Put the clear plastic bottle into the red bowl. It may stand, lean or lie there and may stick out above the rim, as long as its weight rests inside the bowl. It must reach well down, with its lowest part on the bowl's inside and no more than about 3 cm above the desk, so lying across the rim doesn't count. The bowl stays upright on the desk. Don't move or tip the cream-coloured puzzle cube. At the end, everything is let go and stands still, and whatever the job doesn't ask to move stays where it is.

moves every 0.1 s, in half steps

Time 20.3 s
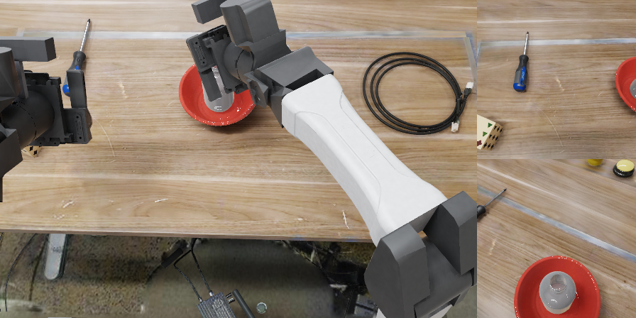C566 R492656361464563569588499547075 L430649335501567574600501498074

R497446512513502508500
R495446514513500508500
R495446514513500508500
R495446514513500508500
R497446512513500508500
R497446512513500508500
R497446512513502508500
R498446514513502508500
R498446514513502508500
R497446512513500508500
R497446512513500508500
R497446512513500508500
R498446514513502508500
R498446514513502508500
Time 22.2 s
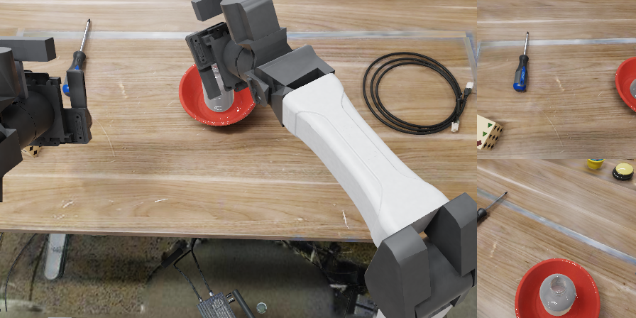C566 R492654362463562569588499547075 L430649335501567574600501498074

R498458511509502506500
R500462510509502506500
R500464510509502506500
R499466508509502506500
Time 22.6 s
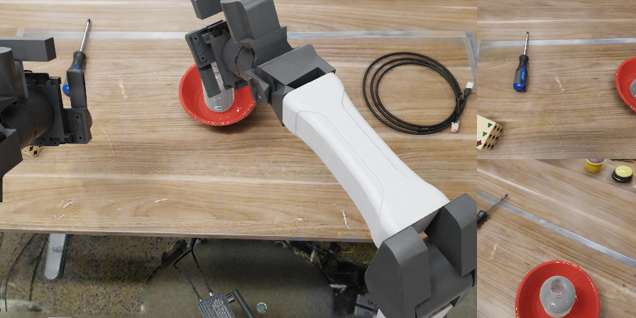C566 R492654362463561570588499547075 L430649335501567574600501498074

R499466508508500504500
R499466508508500504500
R499466508509500506500
R499466508509502506500
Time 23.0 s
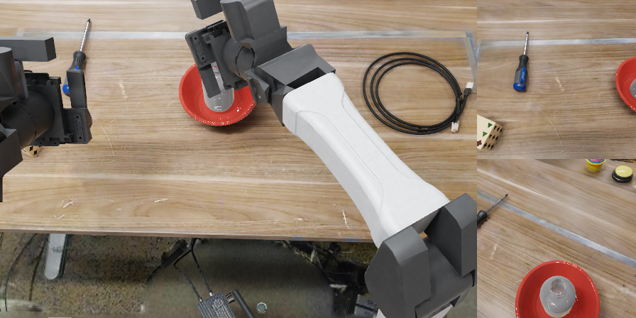C566 R492654362463561570588499547075 L430649335501567574600501498074

R500466507508502504500
R500466507508502504500
R499466508509500506500
R499466508509500506500
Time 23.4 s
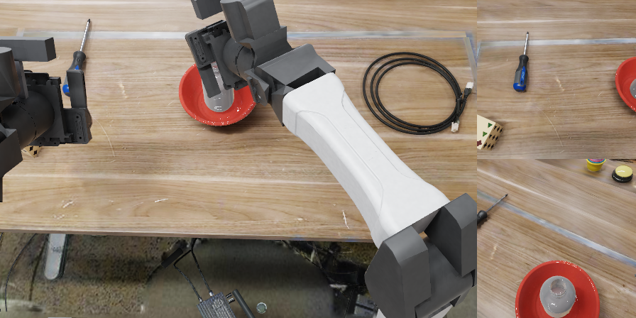C566 R492654362463561570588499547075 L430649335501567574600501498074

R499466508509500506500
R499466508508502504500
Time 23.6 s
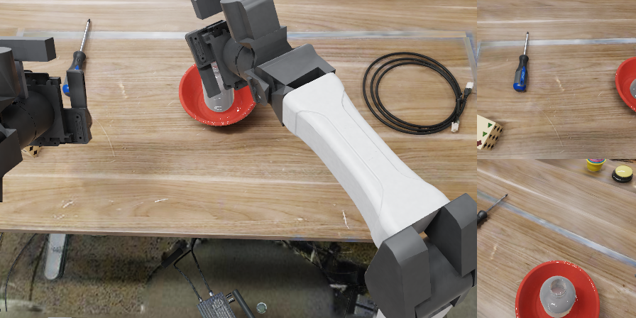C566 R492654362463561570588499547075 L430649335501567574600501498074

done
